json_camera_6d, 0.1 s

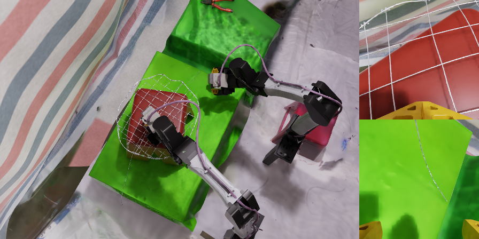R 143 -158 1570, -71 -5 70, -1 -100 -8, 60. L -109 13 1365, -55 -37 75, 72 -67 20, 0. Camera 1583, 0 -30 -95
{"right": {"position": [0.143, -0.158, 1.570], "rotation": [-0.707, 0.064, -0.704, -0.007, -0.996, -0.084], "gripper": 0.060}, "left": {"position": [-0.109, 0.013, 1.365], "rotation": [-0.429, -0.650, -0.627, 0.720, -0.666, 0.197], "gripper": 0.000}}

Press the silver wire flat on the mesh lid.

{"right": {"position": [0.143, -0.159, 1.570], "rotation": [-0.708, 0.064, -0.703, -0.006, -0.996, -0.084], "gripper": 0.060}, "left": {"position": [-0.106, 0.010, 1.345], "rotation": [-0.420, -0.646, -0.637, 0.715, -0.668, 0.207], "gripper": 0.000}}
